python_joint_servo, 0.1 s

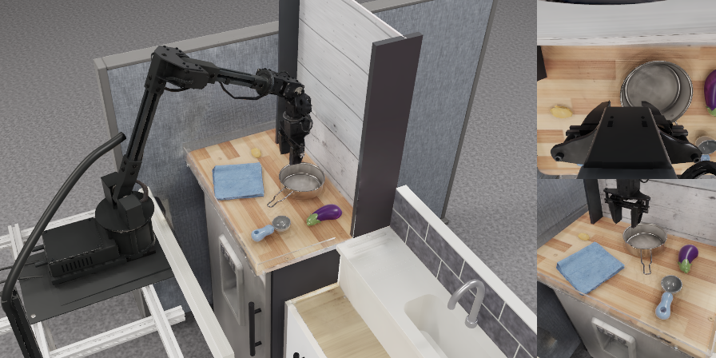R joints 10 25 3 0 63 8, 365 68 63, -1 0 -100, 2 -100 0, 39. Camera -105 -869 858, 32 70 -64, 91 -41 0
arm.servo_j([0.182, 0.433, 0.046, 0.004, 1.100, 0.144])
arm.gripper.move(0.039)

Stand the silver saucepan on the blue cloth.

arm.servo_j([0.193, 0.433, 0.056, 0.008, 1.072, 0.157])
arm.gripper.move(0.038)
